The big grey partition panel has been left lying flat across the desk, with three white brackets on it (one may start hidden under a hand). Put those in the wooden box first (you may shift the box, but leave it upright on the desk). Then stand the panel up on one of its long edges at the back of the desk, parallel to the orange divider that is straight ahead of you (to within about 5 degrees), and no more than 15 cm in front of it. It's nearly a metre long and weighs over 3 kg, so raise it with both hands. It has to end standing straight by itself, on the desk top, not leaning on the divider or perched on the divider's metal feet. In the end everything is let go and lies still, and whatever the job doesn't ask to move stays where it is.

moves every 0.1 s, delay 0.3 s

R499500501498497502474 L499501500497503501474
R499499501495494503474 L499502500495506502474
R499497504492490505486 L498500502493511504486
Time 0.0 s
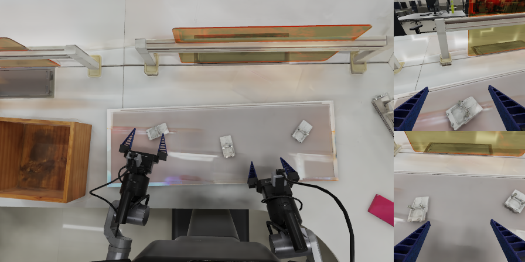C586 R552722237488557581599500515104e570658119 L445719262516523596599502483104e425674134

R498496505490487507500 L498501502490514505500
R499496507490486505500 L499500502489515506500
R498497506489487505500 L499501502489515506500
R497498506488488505500 L500502501490515507500
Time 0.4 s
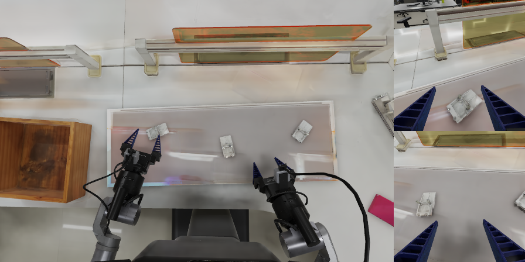C586 R550722237474564573596510525078e585657126 L444721261526534590596504471079e413671138

R496499507487487504500 L500503501490514508500
R493500508486488503500 L501503501489514508500
R492501508486489502500 L502503501489514509500
R487502508485491500500 L501504501489514510500
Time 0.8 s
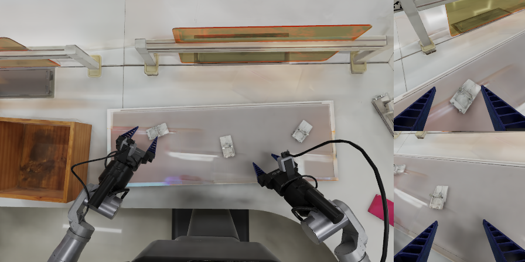C586 R548721238455572553588525540078e607651146 L443723261539552576587506451079e391660153

R485504510483492497500 L500505501489514510500
R478504510484495493500 L499505502490513510500
R475506511486498490500 L499505502490513510500
R472506509488500487500 L499505502490512511500
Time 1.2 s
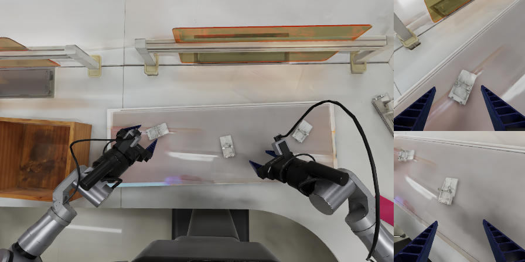C586 R543722240447580527581538545078e614651170 L444725261545569557574506434079e380647172

R474507509490503485500 L499504504491512512500
R474507507493504484500 L502504503491512511500
R478507506495505484500 L502504503491511510500
R485504504497502491500 L502503503495507506500
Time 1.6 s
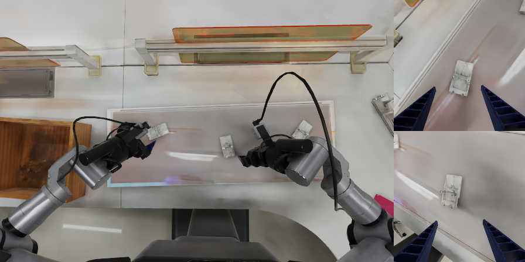C586 R533725243461592508587534537078e605659195 L443728260542583536560505420079e379641188

R489504503498502492500 L501502503496505505500
R490505503498504490500 L500503500495505506500
R487503502499503491500e479492525 L502501502497505505500
R492503503499503493500e486487523 L501502501497504504500
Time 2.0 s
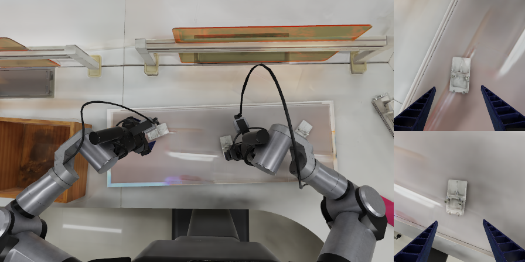C586 R526728246481598503594518528078e590663212 L443730260533592520547502412079e383643198

R497502502499501496500 L501501501498502502500
R496502501499501496500 L501500502499502502500
R495502501500502495500 L500501500499502502500
R495502502500502496500e490489514 L501501501499502502500
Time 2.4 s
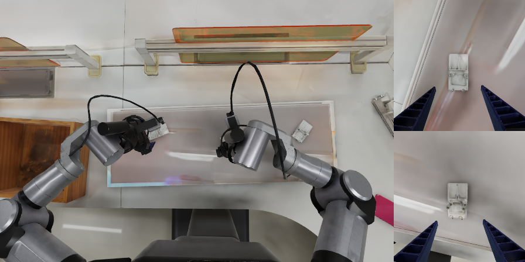C586 R522729246490599501596509525078e583661219 L444730260529594515542501409079e386644203

R496502501499502496500e492486515 L500501501498502502500
R497502503500501495500 L501500501498503502500
R496502501500501496500
hold
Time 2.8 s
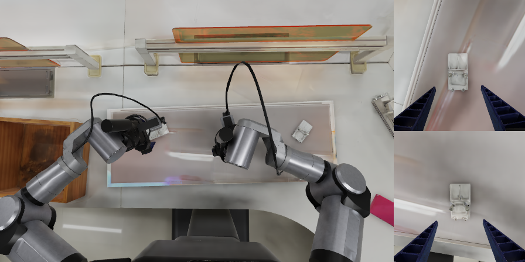C586 R520730246496600500598504522078e579659223 L444731260527596512539500408079e387645205

Re501493504
Re502494504
hold
hold
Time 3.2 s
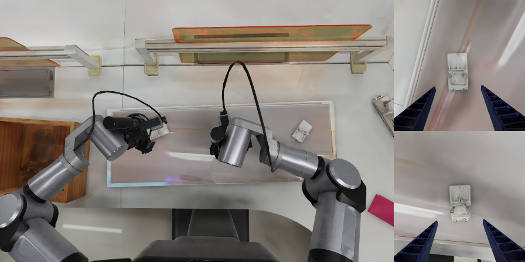C586 R518730247500600500598500520078e576657226 L444731260526596510538500407079e388645206

hold
hold
R500510500500499500500 L502510502
R500518501500498500500 L504519503
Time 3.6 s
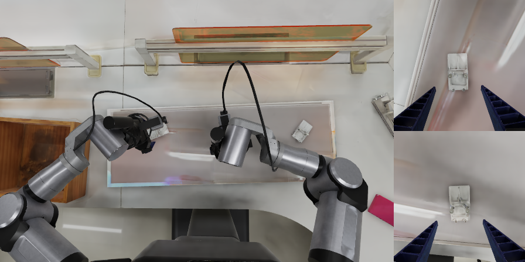C586 R519730247500600500598500521078e576657226 L444731261526596510537500407079e388645206

R501515500 L503514501
R500512499 L501512500
R500513500e499498501 L502513501
R500513499e500498502 L502513499
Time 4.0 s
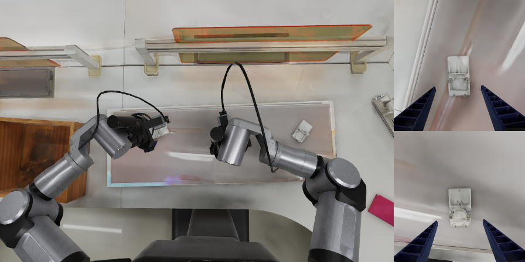C586 R519734247500600500598500522078e575657226 L446735261526596510537500407079e390648207

R502509501 L501510500
R501508500 L501509500
R500505500 L501506500
R500504499 L500505499
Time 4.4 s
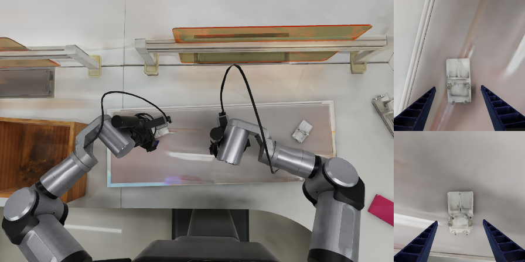C586 R519739247500600500598500522078e575658226 L446739262526596510537500407079e392650207

R500505500 L500506500
R500507499 L501507499
R500507499 L501506499
R500505499 L500505499
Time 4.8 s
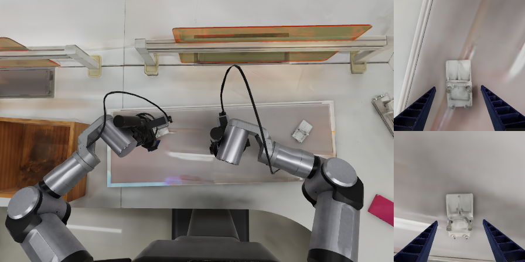C586 R519741248500600500598500522078e575658226 L447742262526596510537500407079e393652208

R500502500500499500460 L500503500500499500460
R500501500500499500460 L500502499500499500460
R499501500500500500460 L500502499500500500460
R499500500500500500460 L499501499500500500460
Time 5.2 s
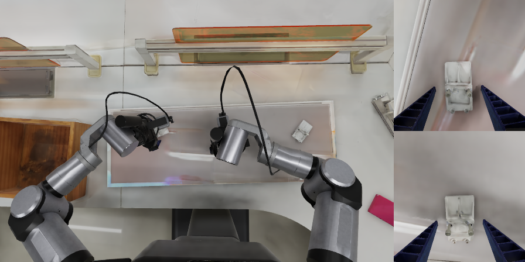C586 R519743247500600500597500523064e574659225 L447743262526596510538500407065e394653208

R500500500500500500460 L500501499500500500460
R500500500500500500460 L500501499500500500460
L499501499500500500460
hold
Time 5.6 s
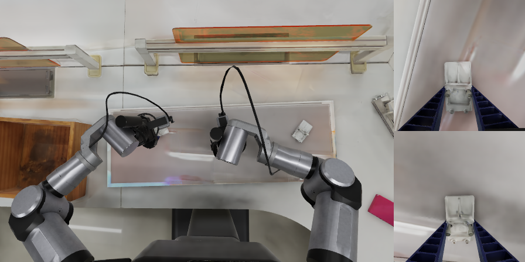C586 R519744247500600500597500523044e574659225 L447743262526596510538500407044e394653208

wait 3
R499489500 L499490499
R498478500 L499479499
R488478504 L493470500501497500490
R480484505 L488466500501494501490
R479487504500501501490 L486470499501494501490
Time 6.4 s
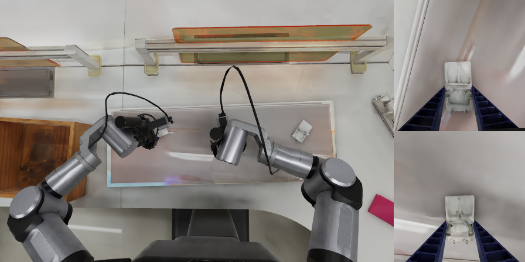C586 R519741247501600500597499522044e574658226 L447742261526596510538499407044e393652207

R475492506 L482476497501492500490
R468497507 L474480494500488501490
R466502507500502500490 L470483493500487501490
R468507508 L471485493501487501490
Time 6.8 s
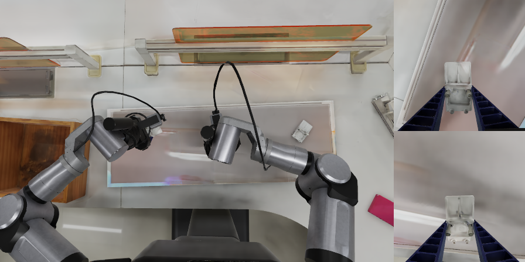C586 R511735249500600500598500522044e568657229 L442730261524596513546500411044e387645204

R480515506e476498502 L470486493501486501490
R492521503e487501499 L471486493501486501490
R500518502 L470486493501486501490
R499512500 L470486493500487501490
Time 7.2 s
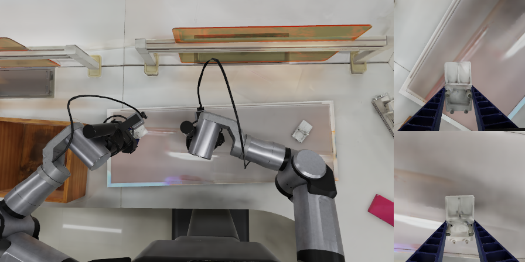C586 R498737251499600500598501520044e556657231 L429723258519597517563501423044e381636197

R501505500500500500534 L469486493500487501490
R501501500500500500534 L470486494501487501490
R500500500500500500528 L470487493501486501490
R500500500500500500509 L470487492500486501490
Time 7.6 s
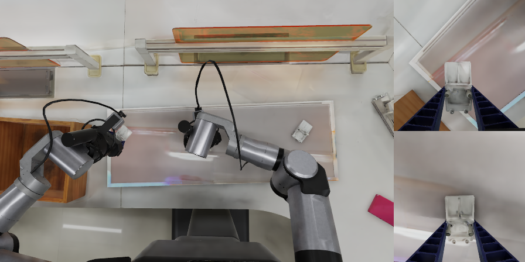C586 R497743252500600500598500520047e552658230 L416718255514597521578502438044e377626190

L469489492500487501490
L468490493501487501490
R500488500e502491506 L466491492500486502490
R500477500e505487509 L466492493500485502490
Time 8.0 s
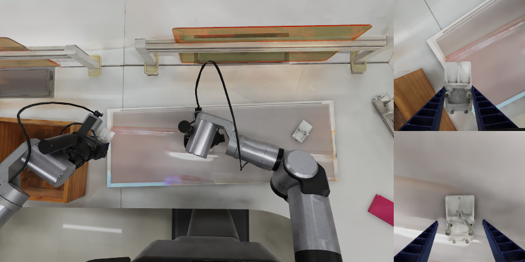C586 R497743252500600500598500520077e553657230 L404713252509597524590503456044e375613185

R503469503 L470494494500487502490
R505466502500501500500 L473496493500490502490
R505466502500502500500 L477497494500491501490
R517479503500505501500 L472497493500489501490
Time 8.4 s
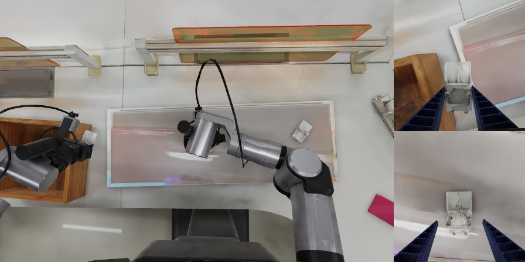C586 R497738252500600500598500520077e554654232 L391709250502597526597505475044e377601183

R529491505499507501500 L468497493500486501490
R536499505498508500500 L464498492500485502490
R533500504498508500500 L465499492500486502490
R534501504498509501500e530493496 L465499491500486501490
